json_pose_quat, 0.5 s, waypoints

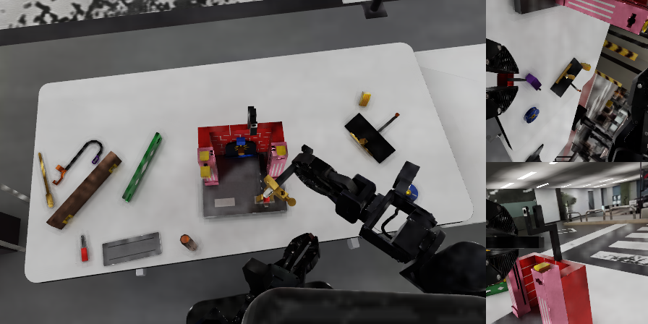R 366 -106 256, 76 60 -24, -27 -5 -96, 14. L 224 -120 100, 62 -73 -29, -56 -67 49, 15. Camera 141 58 925, 35 -7 -93, -19 -98 0
{"right": {"position": [0.366, -0.106, 0.256], "rotation": [0.569, -0.687, 0.388, -0.233], "gripper": 0.014}, "left": {"position": [0.224, -0.120, 0.100], "rotation": [0.385, 0.793, -0.132, 0.452], "gripper": 0.015}}

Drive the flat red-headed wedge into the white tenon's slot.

{"right": {"position": [0.357, -0.046, 0.223], "rotation": [0.554, -0.756, 0.311, -0.155], "gripper": 0.000}, "left": {"position": [0.214, -0.093, 0.127], "rotation": [0.474, 0.787, -0.046, 0.392], "gripper": 0.000}}
